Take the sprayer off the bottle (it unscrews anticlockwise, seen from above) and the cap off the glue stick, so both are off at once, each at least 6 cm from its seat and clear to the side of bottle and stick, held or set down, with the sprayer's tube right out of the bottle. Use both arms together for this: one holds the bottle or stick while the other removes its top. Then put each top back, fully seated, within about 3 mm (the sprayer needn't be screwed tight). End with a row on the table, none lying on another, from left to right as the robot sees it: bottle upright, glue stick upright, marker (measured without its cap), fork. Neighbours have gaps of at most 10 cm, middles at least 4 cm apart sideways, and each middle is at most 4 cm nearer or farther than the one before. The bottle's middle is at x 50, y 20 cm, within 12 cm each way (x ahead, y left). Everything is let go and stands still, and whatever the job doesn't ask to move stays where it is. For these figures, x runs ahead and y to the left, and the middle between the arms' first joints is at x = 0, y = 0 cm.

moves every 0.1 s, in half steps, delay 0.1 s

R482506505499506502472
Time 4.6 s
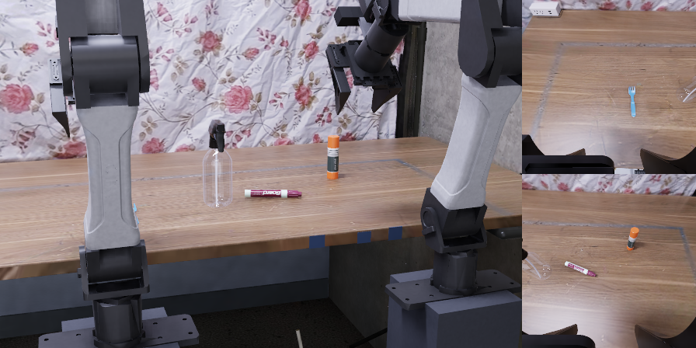C515 R544551564475567569594501534073 L428553525477569568595500531074

R464512511498510506472
R424520506495512509484
R395532505491512512505
R368548497487510511500
R358558495485512510500
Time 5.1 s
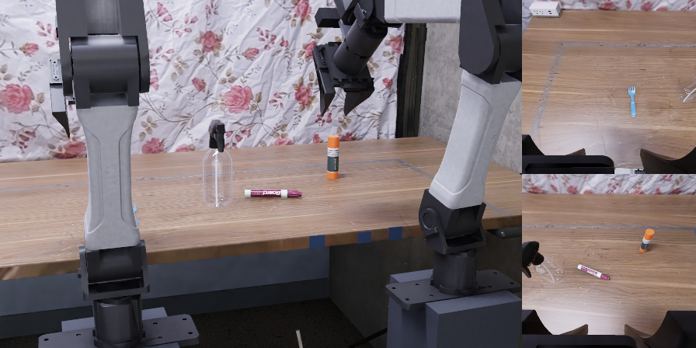C515 R530553563471567568594506534045 L428553525477569568595500531074

R354560489487514511500
R350560486487516511500
R352558487491516512500
R350558486491516512500
R353564485493516511500 L492490483498500499500
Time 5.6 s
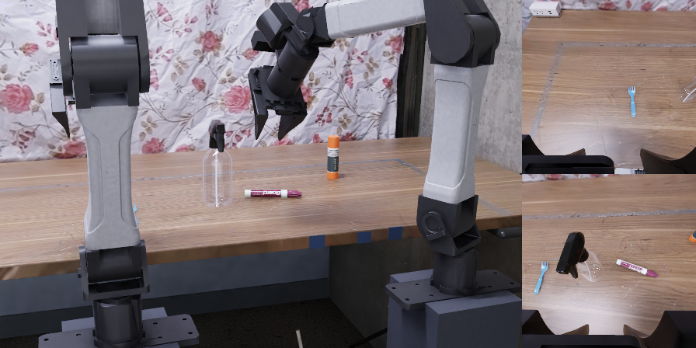C515 R499563557467572561593513535044 L428553525477569568595500531074

R353568485493516511500 L483480464496498499500
R354570481495518509500 L461466444494492498500
R356572480497518510500 L444464423488486497500
R355568475503518511500 L439478421485482494500
R357566469505518512500 L442496424480484490500
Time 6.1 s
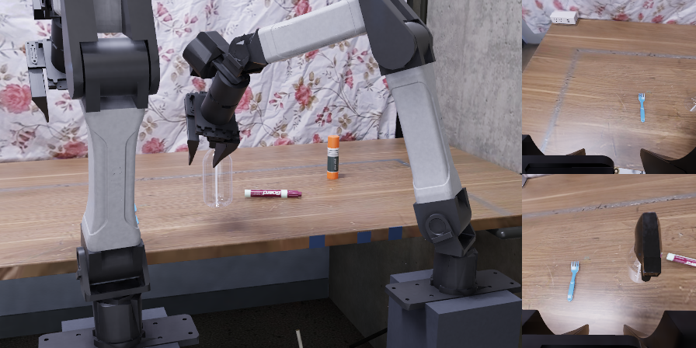C515 R468575551464572560593520532044 L419545520470566569592500540074

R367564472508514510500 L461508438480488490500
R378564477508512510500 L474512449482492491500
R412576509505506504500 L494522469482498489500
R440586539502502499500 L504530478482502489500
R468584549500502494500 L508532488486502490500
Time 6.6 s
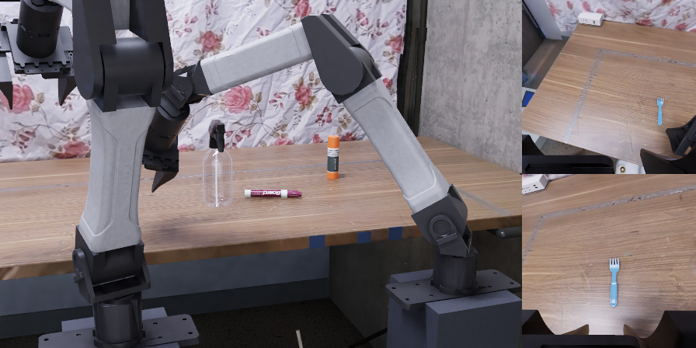C515 R442584545459567563591526532044 L409539512462566565587501549074

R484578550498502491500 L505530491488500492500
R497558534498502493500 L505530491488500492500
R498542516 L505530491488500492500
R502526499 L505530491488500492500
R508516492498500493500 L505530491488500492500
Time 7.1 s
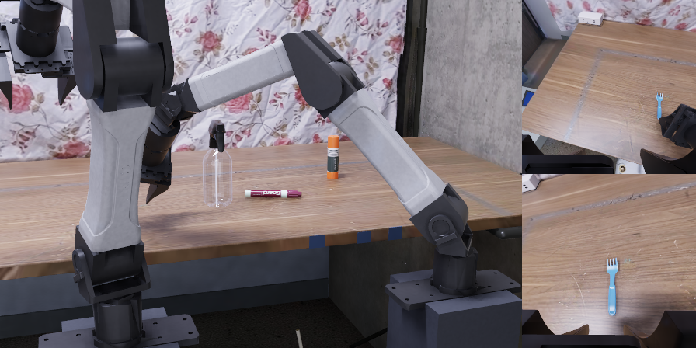C515 R439591552461566564592525529044 L410539512462566565587501549074

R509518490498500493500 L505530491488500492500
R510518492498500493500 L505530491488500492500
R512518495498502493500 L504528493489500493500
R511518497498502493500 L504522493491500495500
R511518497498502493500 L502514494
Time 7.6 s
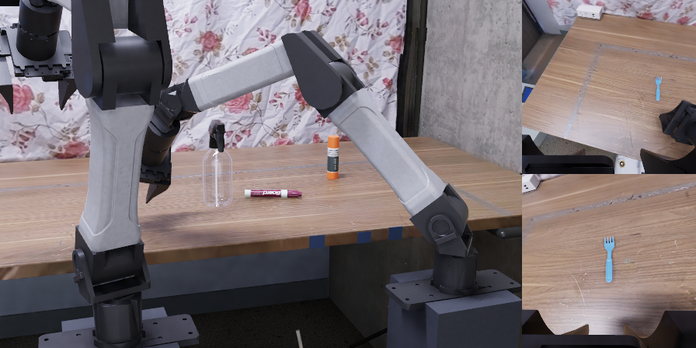C515 R439591552461566564592525529044 L410541512464569563587501549074

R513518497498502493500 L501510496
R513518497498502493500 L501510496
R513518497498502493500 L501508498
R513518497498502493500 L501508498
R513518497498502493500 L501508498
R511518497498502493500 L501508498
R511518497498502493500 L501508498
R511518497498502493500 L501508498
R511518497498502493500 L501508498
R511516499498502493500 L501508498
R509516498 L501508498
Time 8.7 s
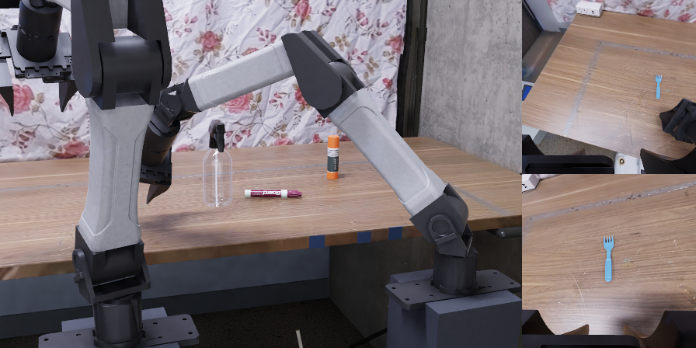C515 R439591552462567564592525529044 L410541511464570562587500549074

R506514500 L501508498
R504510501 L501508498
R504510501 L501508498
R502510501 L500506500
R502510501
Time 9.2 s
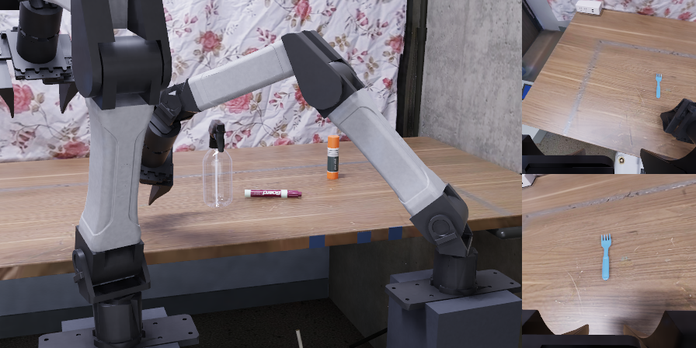C515 R440592552463568564593523529044 L410542511465571562587500549074

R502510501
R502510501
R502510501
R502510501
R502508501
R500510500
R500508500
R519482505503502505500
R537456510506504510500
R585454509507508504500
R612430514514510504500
